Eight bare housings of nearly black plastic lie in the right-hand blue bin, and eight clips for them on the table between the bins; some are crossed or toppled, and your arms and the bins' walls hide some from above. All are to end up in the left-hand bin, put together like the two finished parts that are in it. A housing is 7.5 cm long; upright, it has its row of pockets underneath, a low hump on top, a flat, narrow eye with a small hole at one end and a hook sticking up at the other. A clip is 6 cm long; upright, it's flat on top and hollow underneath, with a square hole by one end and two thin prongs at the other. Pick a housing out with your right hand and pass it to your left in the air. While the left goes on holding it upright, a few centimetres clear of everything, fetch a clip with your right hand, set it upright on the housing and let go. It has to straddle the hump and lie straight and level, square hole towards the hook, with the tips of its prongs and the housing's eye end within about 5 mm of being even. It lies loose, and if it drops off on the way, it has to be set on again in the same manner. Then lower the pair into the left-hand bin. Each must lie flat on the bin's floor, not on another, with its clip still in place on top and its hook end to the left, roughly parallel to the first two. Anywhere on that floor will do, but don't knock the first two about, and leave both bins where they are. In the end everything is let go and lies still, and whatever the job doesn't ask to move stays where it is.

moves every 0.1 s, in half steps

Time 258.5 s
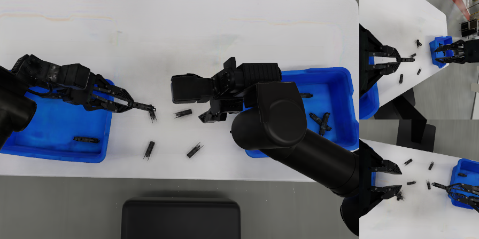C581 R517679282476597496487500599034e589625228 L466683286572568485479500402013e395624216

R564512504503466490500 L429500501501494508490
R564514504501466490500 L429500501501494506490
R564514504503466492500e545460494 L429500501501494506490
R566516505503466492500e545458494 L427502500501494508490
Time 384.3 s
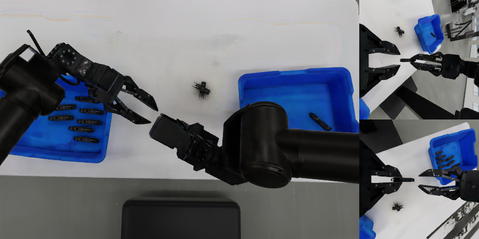C581 R498682269466588534550486585014e594596237 L483680278569561461450501414031e406621229

L502502498
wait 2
L511510491502500500500
L520518487504500503500
L518518482
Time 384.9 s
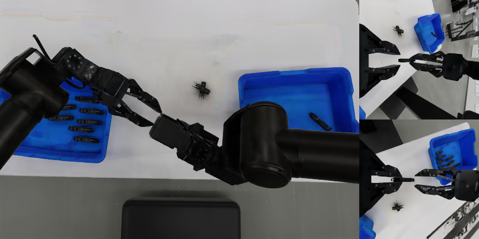C581 R498682269466588534550486585014e594596237 L485682277568562462450502414031e406622228

L516514488
L509512491
L509510493
L504506497
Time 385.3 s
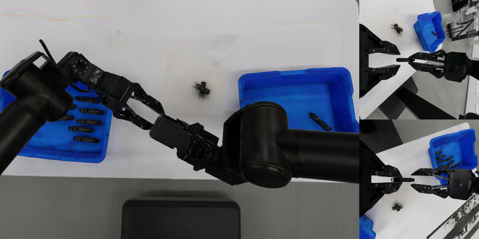C581 R498682269466588534550486585014e594596237 L488684275568563462450502414031e406623228

hold
L500502500500500500469
L500502500500500500469
L500500500500500500478
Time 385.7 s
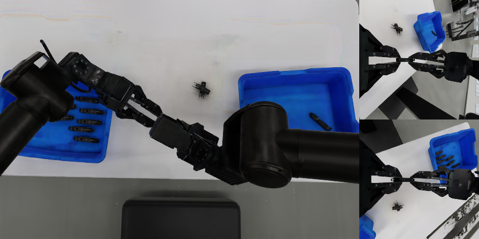C581 R498682269466588534550486585014e594596237 L488684275568563462450502414013e407623228

L500500498500500500487
L500500498500500500487
L500500500500500500487
R500500500500500500517
